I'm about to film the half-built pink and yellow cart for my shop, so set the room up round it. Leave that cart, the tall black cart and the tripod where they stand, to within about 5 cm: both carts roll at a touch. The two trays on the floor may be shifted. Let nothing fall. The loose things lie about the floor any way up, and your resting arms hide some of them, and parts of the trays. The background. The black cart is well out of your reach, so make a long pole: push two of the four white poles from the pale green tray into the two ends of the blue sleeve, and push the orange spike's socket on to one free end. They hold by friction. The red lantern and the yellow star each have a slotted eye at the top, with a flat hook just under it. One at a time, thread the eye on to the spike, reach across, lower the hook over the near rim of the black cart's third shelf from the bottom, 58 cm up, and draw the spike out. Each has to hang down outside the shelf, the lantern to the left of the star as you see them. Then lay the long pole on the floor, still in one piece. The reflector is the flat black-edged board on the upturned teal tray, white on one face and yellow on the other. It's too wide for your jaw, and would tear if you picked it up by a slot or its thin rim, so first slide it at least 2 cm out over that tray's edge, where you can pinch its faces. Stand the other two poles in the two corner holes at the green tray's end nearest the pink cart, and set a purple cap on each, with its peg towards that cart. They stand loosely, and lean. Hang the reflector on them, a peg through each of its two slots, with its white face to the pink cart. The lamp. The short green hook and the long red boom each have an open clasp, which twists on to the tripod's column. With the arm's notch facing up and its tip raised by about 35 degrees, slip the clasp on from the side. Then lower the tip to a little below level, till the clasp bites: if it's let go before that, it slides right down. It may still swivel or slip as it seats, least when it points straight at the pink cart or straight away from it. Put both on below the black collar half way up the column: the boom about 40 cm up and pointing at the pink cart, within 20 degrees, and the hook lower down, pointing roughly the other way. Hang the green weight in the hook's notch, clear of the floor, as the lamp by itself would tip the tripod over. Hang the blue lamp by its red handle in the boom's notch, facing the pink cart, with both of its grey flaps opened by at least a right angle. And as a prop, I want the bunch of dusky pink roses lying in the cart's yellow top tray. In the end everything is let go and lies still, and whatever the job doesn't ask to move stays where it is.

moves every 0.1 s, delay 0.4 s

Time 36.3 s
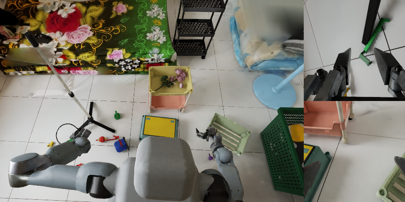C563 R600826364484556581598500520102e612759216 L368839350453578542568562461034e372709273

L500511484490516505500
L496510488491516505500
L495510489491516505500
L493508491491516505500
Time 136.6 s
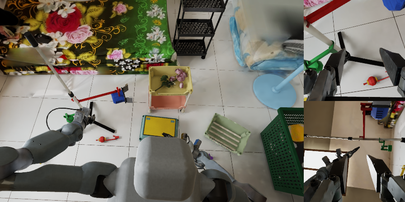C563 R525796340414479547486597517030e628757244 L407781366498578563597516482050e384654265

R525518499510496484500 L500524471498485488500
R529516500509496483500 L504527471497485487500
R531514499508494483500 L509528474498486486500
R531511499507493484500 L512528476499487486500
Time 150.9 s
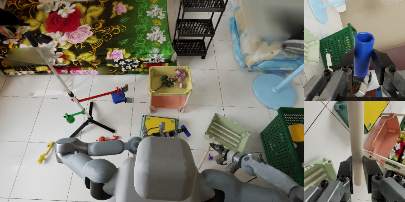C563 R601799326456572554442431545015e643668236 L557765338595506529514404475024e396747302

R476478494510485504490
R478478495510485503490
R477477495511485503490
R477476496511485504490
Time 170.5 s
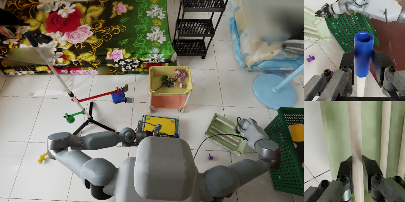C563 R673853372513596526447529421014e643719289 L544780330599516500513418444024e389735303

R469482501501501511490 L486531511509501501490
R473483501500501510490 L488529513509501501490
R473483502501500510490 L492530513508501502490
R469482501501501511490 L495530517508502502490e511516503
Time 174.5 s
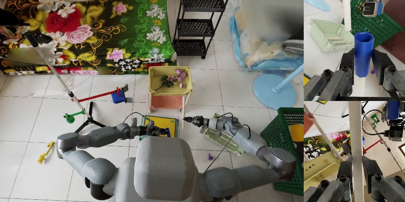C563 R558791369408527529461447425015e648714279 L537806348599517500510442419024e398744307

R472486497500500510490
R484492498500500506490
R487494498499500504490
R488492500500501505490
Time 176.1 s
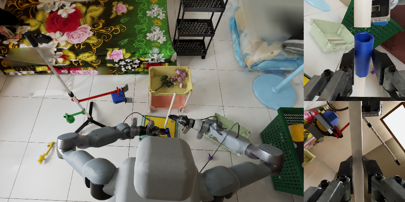C563 R534778367405498530478438425015e644723285 L537806348599517500510442419024e398744307

L499498502500499499490
L497496504500498498490
L496495505500498497490
L495496504
L496496505
L496494505
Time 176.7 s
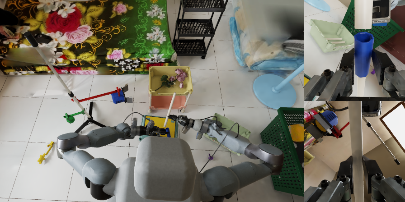C563 R534778368405498530478438425015e644723285 L537806349599516501510442419024e397744307

L498494504
L497495502
L496496500
L494497500
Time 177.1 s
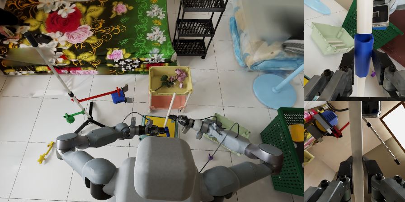C563 R534778368405498530478438425015e644723285 L535804350599514502510442419024e397744306

L494497500
L495497500499503504490
L496498500499507509490
L497496501500509511490
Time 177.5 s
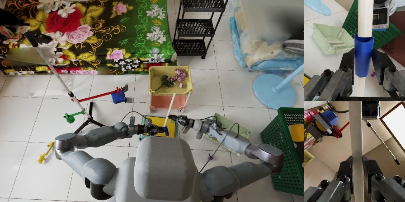C563 R534778368405498530478438425015e644723285 L533804351599514502510442419024e395742306

L498496501500509511490
L498495501499508511490
L499495502499508511490
L499495502500509511490
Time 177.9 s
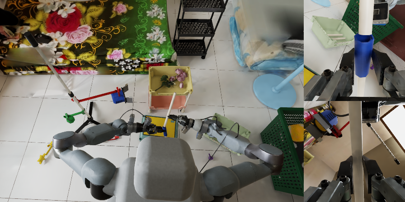C563 R534778368405497530478438425015e644723285 L531804351597525494510441420024e395739308

L500495502500509511490
L501494503500508510490e509492516
L500495504500507509490e510492516
L502494505500504505490
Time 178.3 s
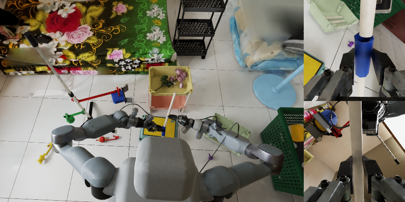C563 R534777368405497530478438425015e644723285 L529803351589541481510441420024e396733314

L504494506
L503497502
L502496502
L503494504
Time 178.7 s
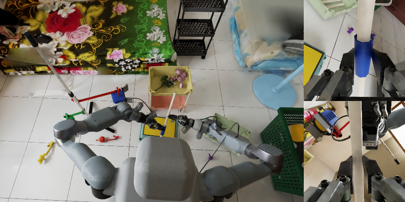C563 R534778368405497530478438425015e644723285 L529801352582551473509442419024e398730319

L503494504e502490507
L503492505e502488508
L503492505
L503493504
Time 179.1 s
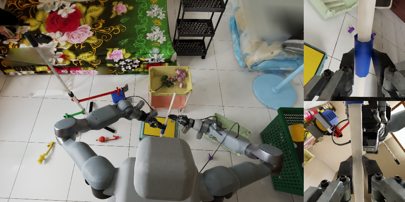C563 R534778368405498530478438425015e644723285 L529801353581552473510442419024e399729321

L504493505
L504492506
L504492506e502490506
L503491506e502488507
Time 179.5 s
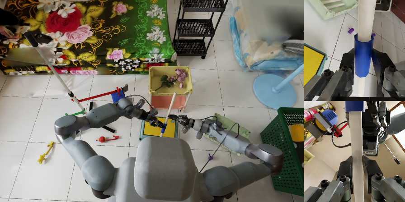C563 R534778368405497530478438425015e644723285 L530799354581551473509442419024e400726323

L503492505
L503492505
L504491507
L504489508
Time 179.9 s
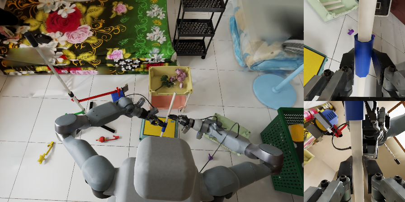C563 R534778368405497530478438425015e644723285 L530797356581551472509442419024e401724324

R500502498 L504489508e502489506
R500502498 L504490507e502490505
R499503497 L504491506
R499504497 L504491505
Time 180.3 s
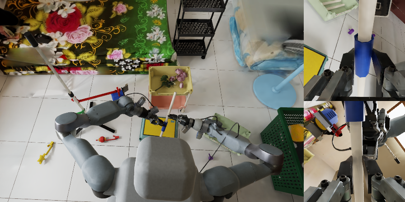C563 R534777369405497531478438425014e644723285 L530796356581552472510441420024e401722326

R499504496 L504491505
R500504496 L504491505
R500504497 L504491506
R499504497 L504491506
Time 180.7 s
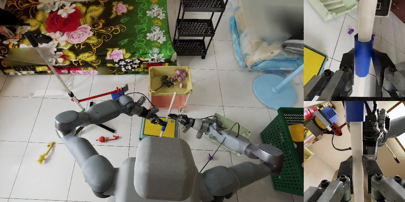C563 R534777369405497531478438425014e644723285 L530796356580552471510441420024e402721327

R499504496 L504491505
R500502498 L503497501500500499490
R500500500500500500490 L501502497500501500490
R500500500500500500521 L501501498
R500500500500500500521
R500499501500500500518
R500498501500500500505
R500498501
R500498502
R501498502
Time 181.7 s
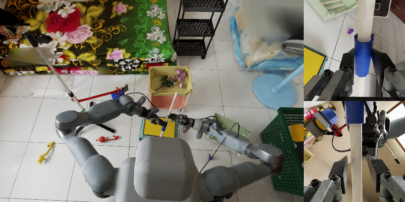C563 R534777368405497531478438425033e644723285 L531796356580552471509442419024e402721327

R502494505499496495500
R502491509497491489500
R504483516498490487500 Le501492504
R504482516499490486500 Le501490504
R503483515498489486500
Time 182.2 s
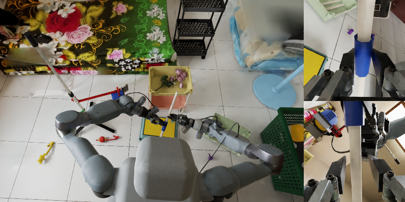C563 R533778367404501527479436426034e644721286 L531796356580552471509442419024e402720327

R501483515498489487500
R501483515498489487500
R502483514498489487500
R502484514498490488500
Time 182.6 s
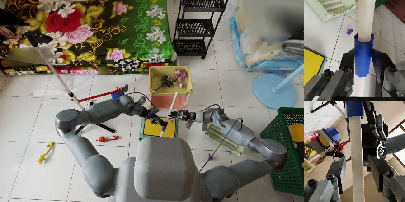C563 R534775370403522510478436426034e643715291 L531796356580552471509442419024e402719328

R502486513499492490500 Le502492504
R501489511499493492500 Le502491504
R501492508500497496500
R500493507500497496500
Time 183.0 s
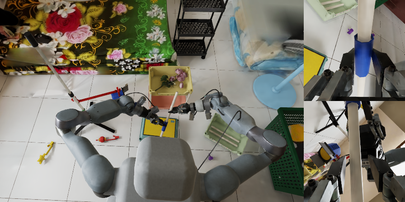C563 R534770374409540493478437426034e640710300 L531796356580552471509442419024e402718328

R502493506498495494500e489481518
R500489508499494493500e485475523
R501490509499495493500
R501494506500497496466 Le501494502
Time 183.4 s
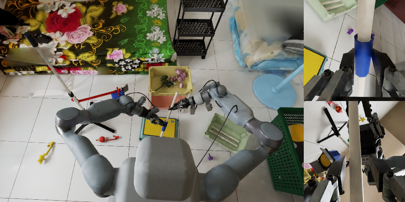C563 R534769375413548486478437425034e636705307 L531796356580552471509442419024e403716329

R500496505501500500466 Le501494502
R501498503501500501477
R500497502500500501486
R500498502500500500486
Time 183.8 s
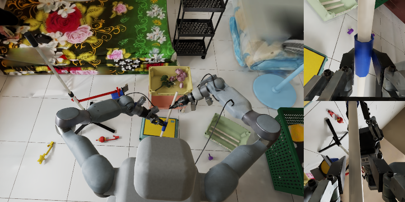C563 R534766377419555478478438425019e632699313 L531796356581552471509441419024e403716330

R500498502500501500486
R500498502
R500498502
R500497502
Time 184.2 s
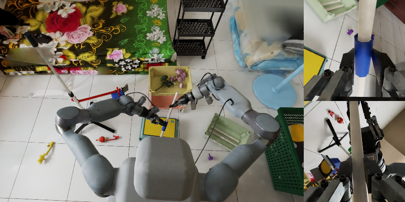C563 R534766377419554478478437425015e632699313 L531795356581552471509442419024e403715330

R500497502
R500498502
R500498502
R500498501
R500498501
R500498502
R500498502
R500498502
R500498502
R500498502
R500498502
R500498502
R500498502
R500498501
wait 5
L500501498
R500500500 L501501497500501500490
L501501497500501500524
Re499494502 L500502498500501500524
Re498494502 L500501498499501500521
R501503498 L501500500500500500507
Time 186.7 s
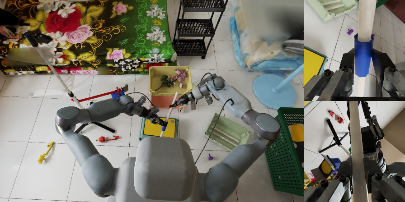C563 R534766377419554479478437425015e632698313 L531795356580552471509442419024e403715330

R499503498
R499503498
R499502498
R499502498
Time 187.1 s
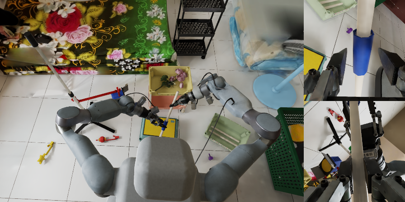C563 R535765378418554479478437425015e632697313 L531796356580552470508441419046e404715330

R499502498
R499502498
R499502498 L491492504
R499502498 L483486508
R499502499 L481485510
Re497490504 L490492506500499500500
Re496488504 L492493504
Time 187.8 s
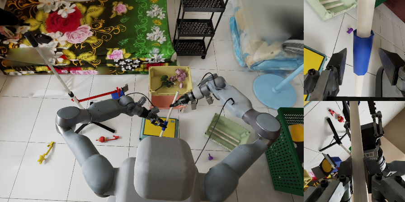C563 R534766378419554479478437425015e632697313 L529794356580552470508441420046e402714329

L492491502
L492490503
L494492503
Re497491503 L494493502e498489500
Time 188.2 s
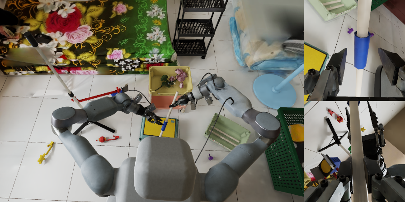C563 R534766377419554479478437425015e631695314 L524791358580552471509441420046e400711327

Re496489503 L494493502e498488500
L494494501
L495494501
L496496501
